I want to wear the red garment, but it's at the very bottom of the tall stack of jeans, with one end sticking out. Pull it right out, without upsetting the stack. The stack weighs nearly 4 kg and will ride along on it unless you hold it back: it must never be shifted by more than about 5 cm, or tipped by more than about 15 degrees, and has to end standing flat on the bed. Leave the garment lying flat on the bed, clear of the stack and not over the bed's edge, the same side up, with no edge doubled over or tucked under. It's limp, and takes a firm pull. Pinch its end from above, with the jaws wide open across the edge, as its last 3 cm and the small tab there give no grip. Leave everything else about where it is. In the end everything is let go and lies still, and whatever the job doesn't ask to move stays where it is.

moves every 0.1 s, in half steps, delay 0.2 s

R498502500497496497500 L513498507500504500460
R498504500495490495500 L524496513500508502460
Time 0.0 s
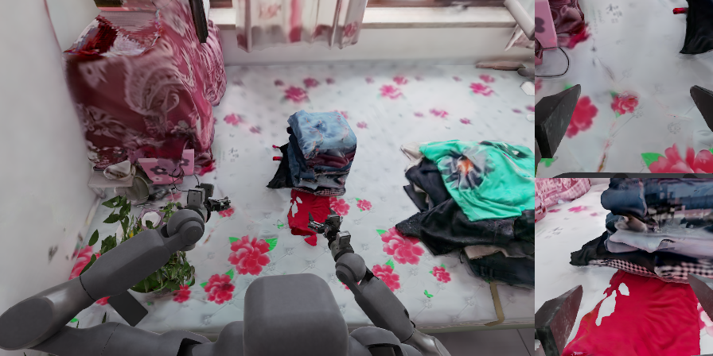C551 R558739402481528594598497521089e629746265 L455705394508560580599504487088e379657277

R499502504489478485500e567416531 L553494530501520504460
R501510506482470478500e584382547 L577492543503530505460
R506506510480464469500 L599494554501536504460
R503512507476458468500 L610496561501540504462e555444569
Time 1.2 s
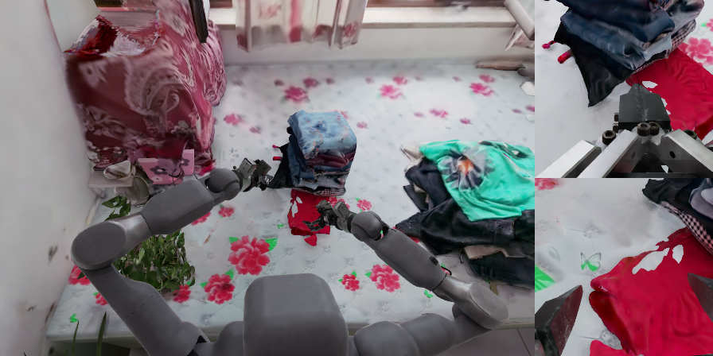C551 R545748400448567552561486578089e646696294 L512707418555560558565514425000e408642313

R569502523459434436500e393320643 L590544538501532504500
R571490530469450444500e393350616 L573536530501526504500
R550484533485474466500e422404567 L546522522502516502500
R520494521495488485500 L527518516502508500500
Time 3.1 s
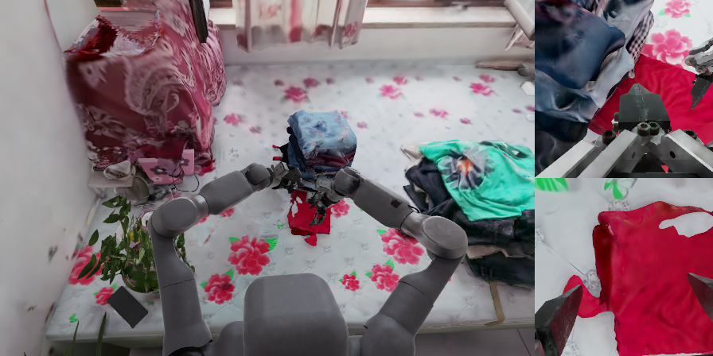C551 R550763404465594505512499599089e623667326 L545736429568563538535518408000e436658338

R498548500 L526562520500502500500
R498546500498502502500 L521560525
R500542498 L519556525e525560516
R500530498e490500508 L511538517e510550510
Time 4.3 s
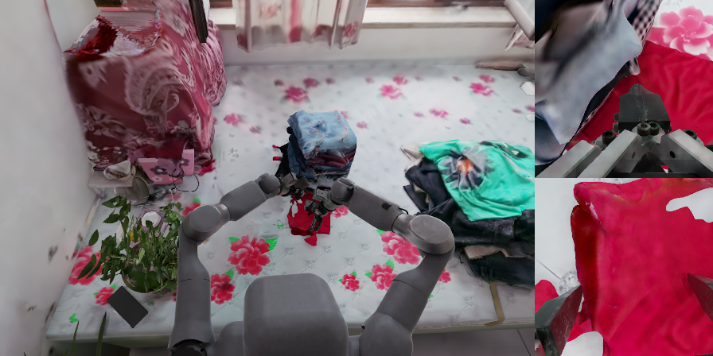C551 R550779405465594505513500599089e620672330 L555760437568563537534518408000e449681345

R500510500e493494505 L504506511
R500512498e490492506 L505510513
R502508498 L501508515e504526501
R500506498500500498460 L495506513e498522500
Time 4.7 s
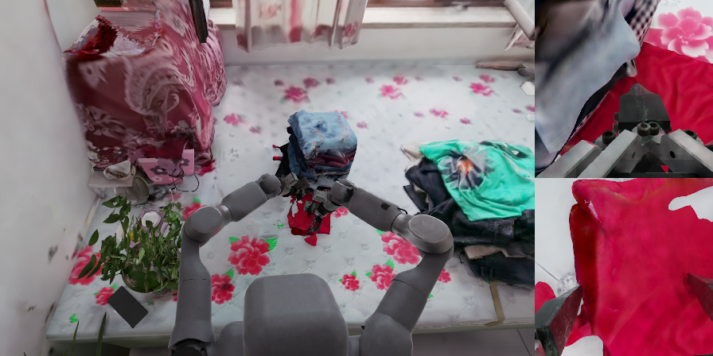C551 R549781405464593504513500599089e620671330 L557761437569563536533517407000e450684346

R500506498500500498460 L491502512
R499506494498500500460 L491502512
R496512481494498501460 L489500512
R495516476494498501460 L490500510
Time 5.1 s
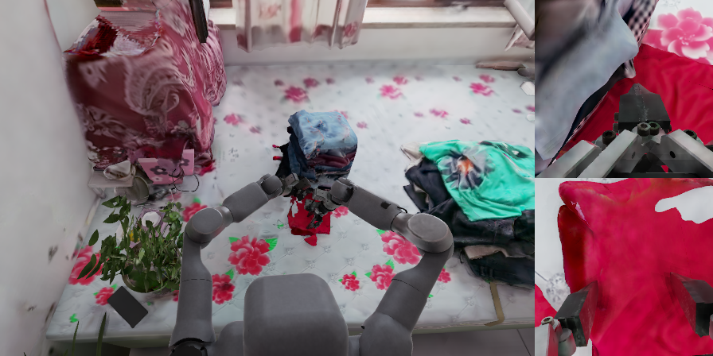C551 R550780407465593508514497599057e619670331 L558762438569562536533517407000e450686346

R497518477494498499460 L490500510
R499518484496498499470 L492500510
R504516493498500498481 L492502509
R508512502500500498491 L492502509
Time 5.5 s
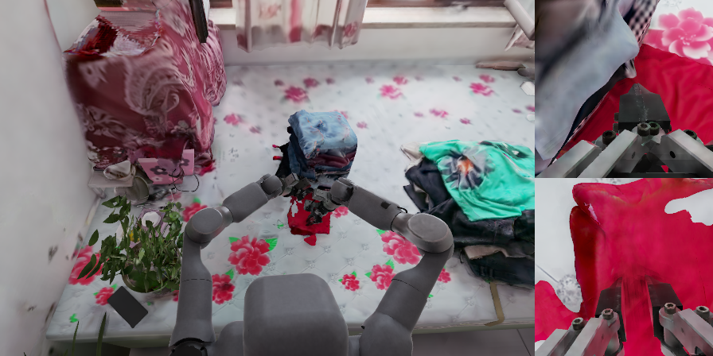C551 R549780405464593504513500599015e619670331 L558762438569562536533517407000e450686346

R508508502500500498491 L492500507
R508508502500500498491 L492500507
R506508501 L492500507
R506508501 L492500507
R508508502 L492500507
R508508502 L492500507
R506508501 L492500507
R506508501 L494500507
R508508502 L494500507
R508508502 L494500507
R506508501 L494500507
R506508501 L494500507
R508508502 L494500507
R508508502 L494500507
R506508501 L495500505
R506506493 L495500505
R505504485 L494500507
R502504462500498498491 L495500505
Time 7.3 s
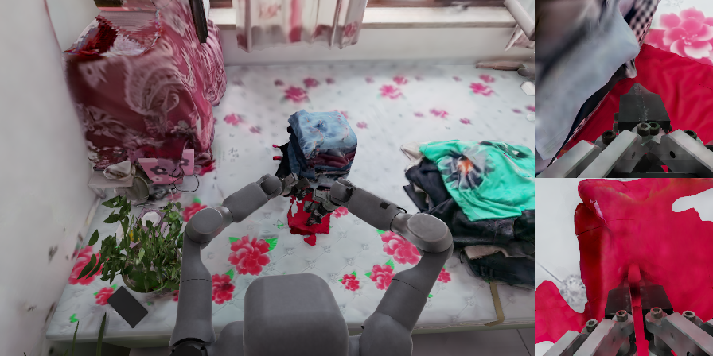C551 R549781404464593504512500599010e620670330 L558762438569562537534517407000e450687346

R501504439 L495500505
R497508411494494501491 L495500505
R492516386490492500491 L493502505
R486522395487492501491 L492502507
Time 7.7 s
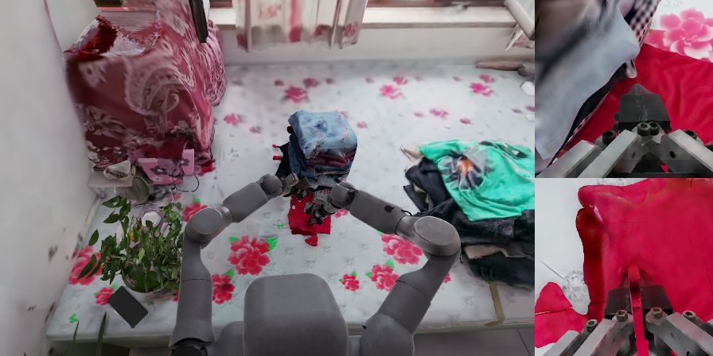C551 R550778403466593510513494599010e623669327 L558761438569562537534517407000e450687346

R486518395487490501491 L492502507
R491516390487490501491e525488469 L492500507
R489514401487492501491e515486477 L494500507
R491516400489492502491 L494500507
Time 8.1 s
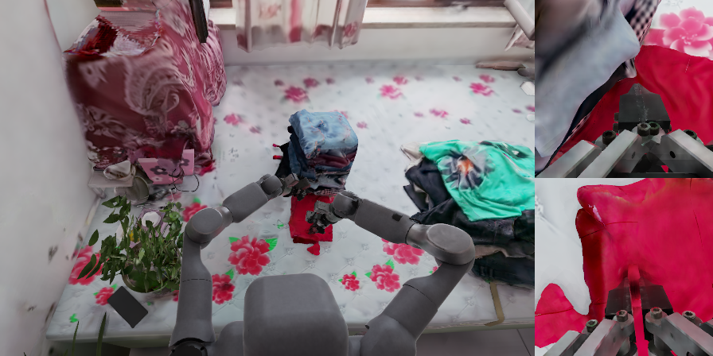C551 R550779391466594509511494599009e629668321 L558762438569562537534517407000e450687346

R496512397491492502491 L494498507
R494514403487492501491 L495496505
R495514401487492501491 L495498505
R502510398492492500491 L497496505
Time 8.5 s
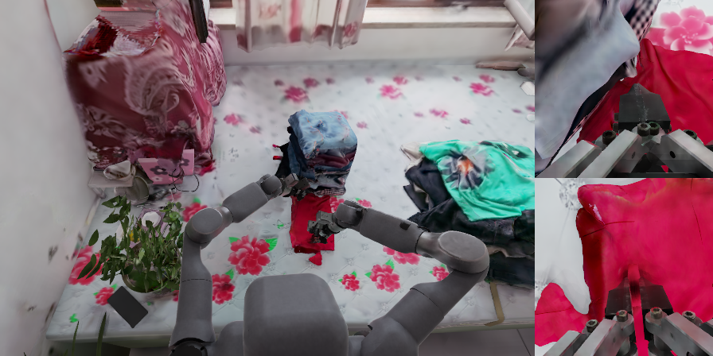C551 R551779380466594508508495600009e634667315 L557762438569563537534517407000e450687346

R498512405489494502491e517490469 L499496504
R499510410491494502491e517488469 L499494504
R509510404492492500491 L501494504
R504510415492494500491 L501492504
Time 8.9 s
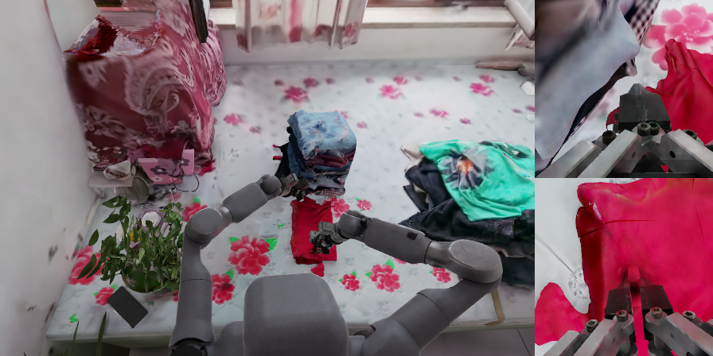C551 R552780368465594506506496600009e638666308 L557763438569563537534517407000e450687346

R506506415490494500491 L501492504
R510500416492494500491 L501492504
R508498418491496502491 L503490505
R509494447 L506490501
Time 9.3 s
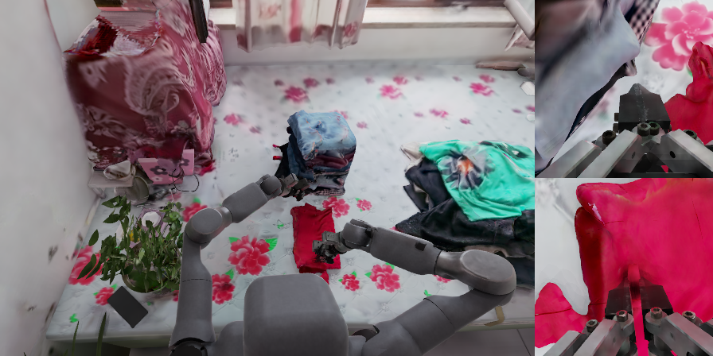C551 R555780354466594502501498600009e642667300 L556763439568563537534517408000e450687346

R508494461500498502491e513498466 L506490501
R505494468e508492473 L504492501
R506494475 L504492501
R503494478 L504494499
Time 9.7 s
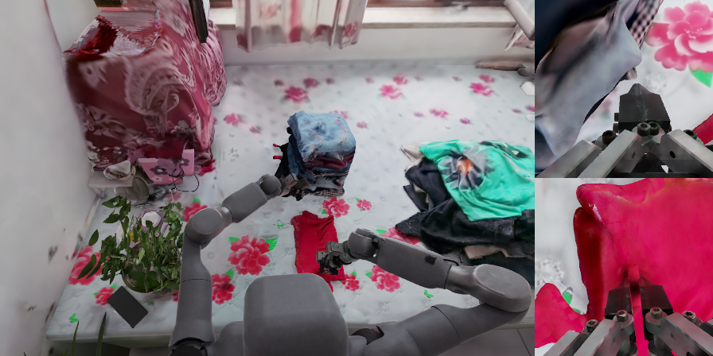C551 R557779346465594501500499600009e646668292 L556763439568563537534517408000e450687346

R500496480498498500491 L504494499
R500496480 L504496499
R502496480 L504496501
R502496480 L502498500
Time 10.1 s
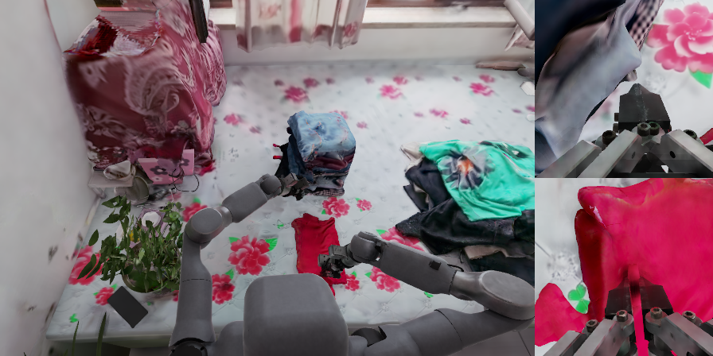C551 R558778343466594501500499600009e647669288 L556762439568563537534517408000e450687346

R501498488e500488492
R498500491e496484499
R499500496
R498500498
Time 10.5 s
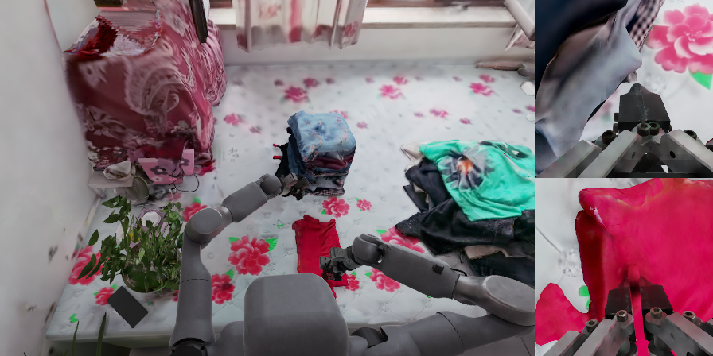C551 R558778341466594500500499600009e648669286 L556762439568563537534517408000e450687346

R497500497
R497500497
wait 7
R500498500500498500521
R500498500500498500521
R502500500500500500518
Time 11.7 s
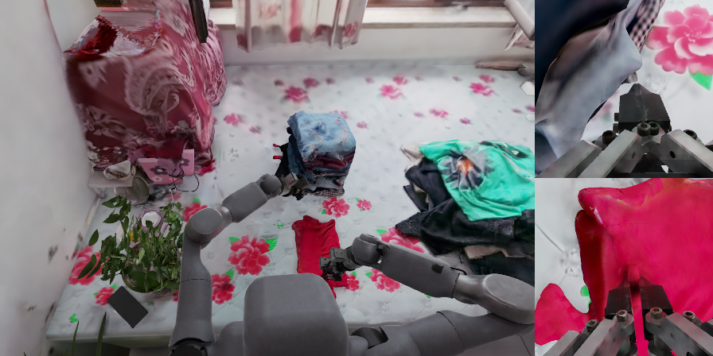C551 R558778340466594500499500600010e648668287 L556762439569563537534518408000e450687346

R502500502502500500506
hold
hold
hold
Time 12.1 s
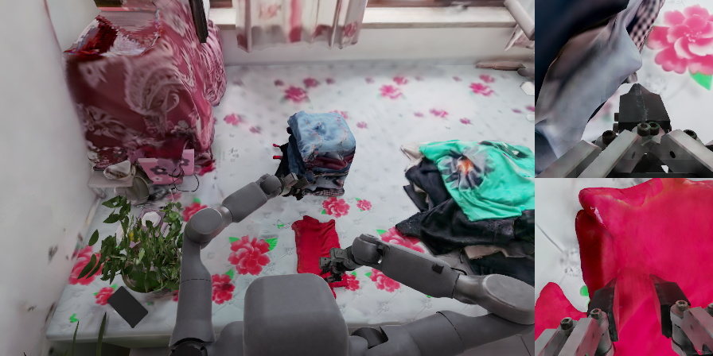C551 R558778340466594500499499600029e648668286 L556762439569563537534518408000e450687346

R502488500500500500540 L494492490
R502474500500500500540 L487482483
R508440502500500500540 L465460462
R512414503500500500531 L450452440
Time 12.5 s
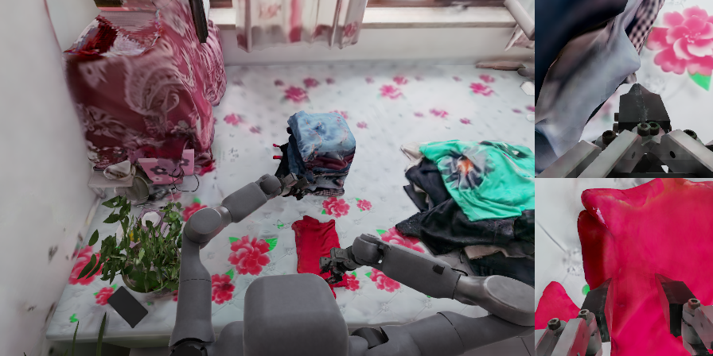C551 R558776340466594500499500600047e648668285 L556760439569562538535518408000e447685345

R518402512504502501520e513516448 L449448423496504501540
R526402512506502501511 L457450415496506501540e411464468
R522428511 L470468432496506501540e436480474
R512452513e504510480 L484484450496504501540
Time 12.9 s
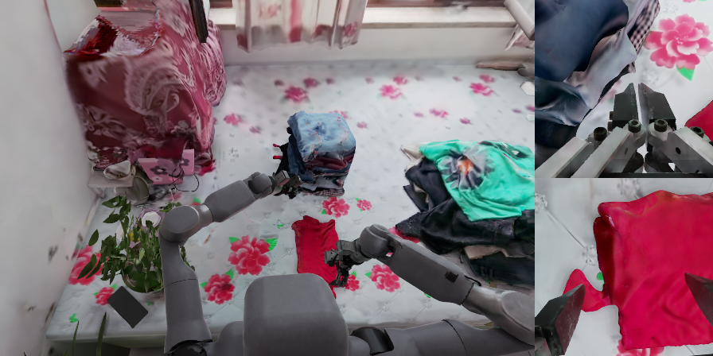C551 R562761339466594498498501600086e650671277 L545748431568561540536519409015e433677342

R509480508e499494494 L497504467495504503540
R507492506 L498512479497502503540
L499516485498502502525
L499518484496502501512
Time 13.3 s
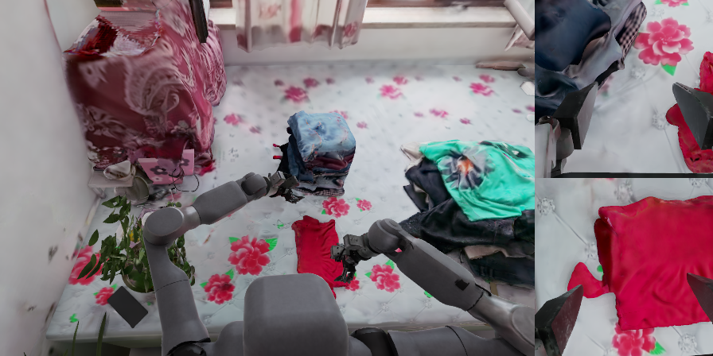C551 R564753340465594501499499600088e651674273 L542742425569561539535518408069e425674338

L499518485
L499518485
L500514490
L499510494
